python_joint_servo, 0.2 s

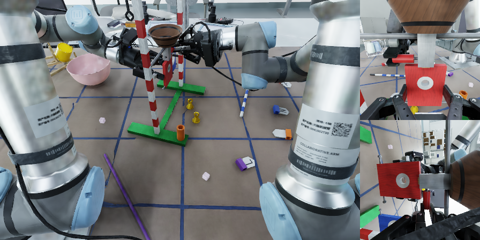R joints 93 -66 121 -197 -24 -126, 525 31 249, 27 93 -26, 8 25 97, 14. L joints -83 -112 -104 -109 28 150, 474 59 186, -26 -93 -26, -96 27 0, 72. Camera -133 -7 579, 68 2 -73, 2 -100 -2
right.servo_j([1.620, -1.156, 2.116, -3.436, -0.420, -2.201])
right.gripper.move(0.014)
left.servo_j([-1.444, -1.952, -1.820, -1.908, 0.483, 2.612])
left.gripper.move(0.072)

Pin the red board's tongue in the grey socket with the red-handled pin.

right.servo_j([1.623, -1.160, 2.125, -3.444, -0.425, -2.197])
right.gripper.move(0.000)
left.gripper.move(0.031)
